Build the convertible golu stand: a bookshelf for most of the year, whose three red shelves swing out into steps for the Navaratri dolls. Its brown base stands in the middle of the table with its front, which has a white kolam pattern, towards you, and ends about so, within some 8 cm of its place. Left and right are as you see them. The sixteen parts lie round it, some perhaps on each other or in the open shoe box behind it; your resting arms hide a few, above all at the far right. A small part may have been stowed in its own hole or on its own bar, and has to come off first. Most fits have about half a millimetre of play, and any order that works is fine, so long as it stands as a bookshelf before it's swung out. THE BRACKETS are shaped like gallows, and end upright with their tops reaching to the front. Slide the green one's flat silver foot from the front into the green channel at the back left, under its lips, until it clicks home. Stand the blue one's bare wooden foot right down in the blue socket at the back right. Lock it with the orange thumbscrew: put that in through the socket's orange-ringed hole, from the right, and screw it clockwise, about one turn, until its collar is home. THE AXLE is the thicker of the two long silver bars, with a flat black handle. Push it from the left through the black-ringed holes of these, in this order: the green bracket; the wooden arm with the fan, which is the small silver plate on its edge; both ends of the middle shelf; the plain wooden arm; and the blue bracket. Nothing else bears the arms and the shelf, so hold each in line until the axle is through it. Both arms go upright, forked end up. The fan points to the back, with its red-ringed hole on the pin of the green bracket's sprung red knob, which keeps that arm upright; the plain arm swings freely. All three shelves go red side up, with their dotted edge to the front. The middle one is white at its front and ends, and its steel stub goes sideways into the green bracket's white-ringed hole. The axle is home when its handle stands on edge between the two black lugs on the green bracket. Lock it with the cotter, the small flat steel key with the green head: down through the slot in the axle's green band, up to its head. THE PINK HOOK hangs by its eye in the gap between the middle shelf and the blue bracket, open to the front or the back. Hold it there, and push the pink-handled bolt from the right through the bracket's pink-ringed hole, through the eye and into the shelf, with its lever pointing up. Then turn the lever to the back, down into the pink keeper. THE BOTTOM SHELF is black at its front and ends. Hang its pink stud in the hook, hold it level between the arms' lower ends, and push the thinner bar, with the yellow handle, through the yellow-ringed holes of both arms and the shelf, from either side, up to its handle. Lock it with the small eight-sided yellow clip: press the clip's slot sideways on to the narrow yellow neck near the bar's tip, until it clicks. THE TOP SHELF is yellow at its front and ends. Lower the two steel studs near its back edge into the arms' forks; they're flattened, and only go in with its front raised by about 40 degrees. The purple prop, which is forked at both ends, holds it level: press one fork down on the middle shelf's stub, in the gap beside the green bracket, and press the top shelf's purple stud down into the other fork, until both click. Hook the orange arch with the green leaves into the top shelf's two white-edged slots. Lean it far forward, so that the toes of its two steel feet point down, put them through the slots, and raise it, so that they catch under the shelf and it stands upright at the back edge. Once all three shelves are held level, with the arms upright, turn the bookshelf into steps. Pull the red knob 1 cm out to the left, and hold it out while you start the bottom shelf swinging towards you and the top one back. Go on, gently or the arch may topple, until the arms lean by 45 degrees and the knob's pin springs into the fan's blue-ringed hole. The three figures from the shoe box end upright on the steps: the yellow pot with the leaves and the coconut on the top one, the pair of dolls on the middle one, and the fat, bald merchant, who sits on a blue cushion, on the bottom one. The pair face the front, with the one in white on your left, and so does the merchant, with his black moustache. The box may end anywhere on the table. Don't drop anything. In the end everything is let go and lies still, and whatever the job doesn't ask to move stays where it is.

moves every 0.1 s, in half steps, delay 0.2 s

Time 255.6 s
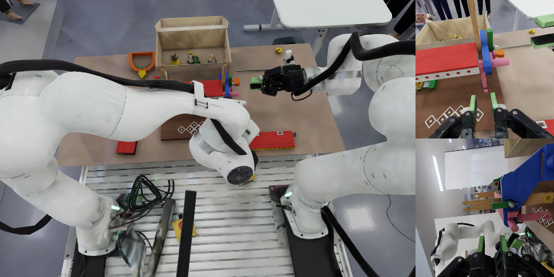C564 R537673390400507497507600498031e599591302 L512694372493554584600504505024e413598307

R533396504501502480505 L418426502492504509505
R531396503503502481500 L420424499491504508505
R507400501504502477505 L422426500491504508506
R486402498503504471500 L422426500491504508500
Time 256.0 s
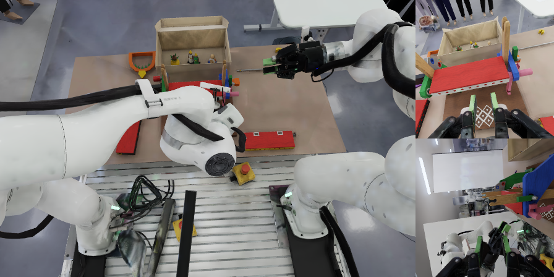C564 R544652390402521499521598499037e600595279 L496677371491557581599511503027e398594280

R450440497503504474506 L433438499494504508500
R435474500501502483500 L444448498495504506500
R426502501500500487500 L452454499496502505500
R454496506501502493500 L470470498
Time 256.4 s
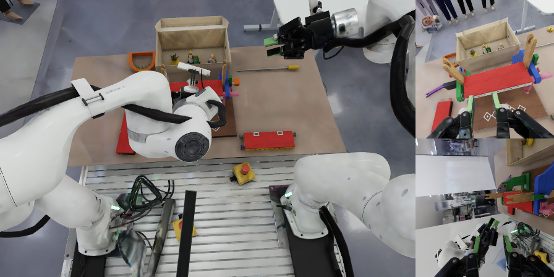C564 R540635389407538503538593501043e598600268 L480663371489560579598517500031e384598265

R453492500502502491500 L467470499496502502500
R444500498502502491500 L460466501495504506500
R419502497500502487500 L445446501495502506500
R448498500501502493500 L467464496
